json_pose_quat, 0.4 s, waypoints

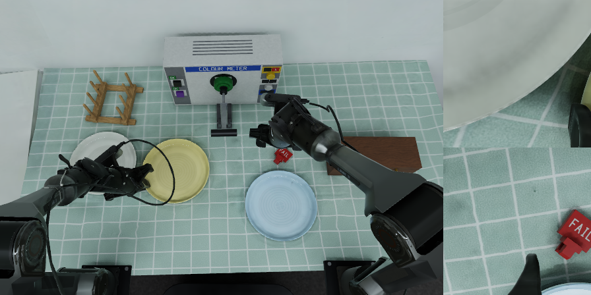R 329 -131 107, 25 -6 -97, -14 -99 2, 57. L 245 218 22, 19 -34 -92, 41 -82 39, 2. Camera 3 -5 858, 38 2 -92, 0 -100 -2
{"right": {"position": [0.329, -0.131, 0.107], "rotation": [0.020, 0.990, -0.067, 0.125], "gripper": 0.057}, "left": {"position": [0.245, 0.218, 0.022], "rotation": [0.190, 0.953, 0.228, 0.053], "gripper": 0.002}}

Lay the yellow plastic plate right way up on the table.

{"right": {"position": [0.325, -0.147, 0.079], "rotation": [0.005, 0.951, -0.306, 0.039], "gripper": 0.058}, "left": {"position": [0.244, 0.217, 0.021], "rotation": [0.190, 0.954, 0.226, 0.049], "gripper": 0.000}}
